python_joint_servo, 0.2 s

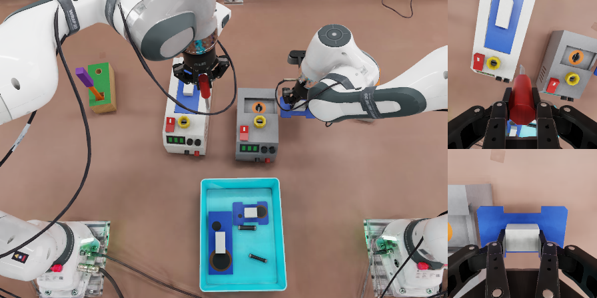R joints 5 11 31 -132 -9 142 47, 421 -206 128, 0 1 -100, -4 -100 -1, 41. L joints -21 6 -27 -105 1 110 -60, 390 86 324, -3 -2 -100, 20 -98 1, 27. Camera -38 27 1054, 32 1 -95, -1 -100 -1
right.servo_j([0.093, 0.195, 0.544, -2.297, -0.163, 2.478, 0.815])
right.gripper.move(0.041)
left.servo_j([-0.370, 0.099, -0.463, -1.839, 0.013, 1.923, -1.043])
left.gripper.move(0.027)

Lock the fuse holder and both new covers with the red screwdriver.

right.servo_j([0.108, 0.195, 0.532, -2.299, -0.178, 2.476, 0.835])
right.gripper.move(0.001)
left.servo_j([-0.337, -0.062, -0.433, -1.989, -0.063, 1.944, -1.224])
left.gripper.move(0.000)
